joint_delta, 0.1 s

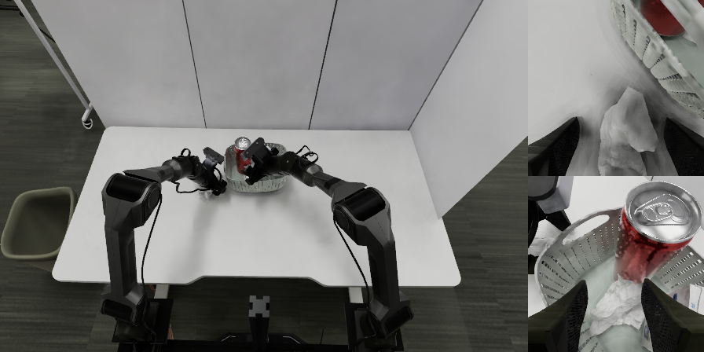R joints 32 125 -87 49 19 -68, 450 45 103, 44 59 -68, 83 -55 7, 48. L joints -14 120 -71 -16 24 35, 433 170 13, 31 -19 -93, -56 -83 -1, 77. Camera -146 -15 959, 55 1 -84, 3 -100 1

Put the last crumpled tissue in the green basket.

R502502499489501509499 L497501507497502500459
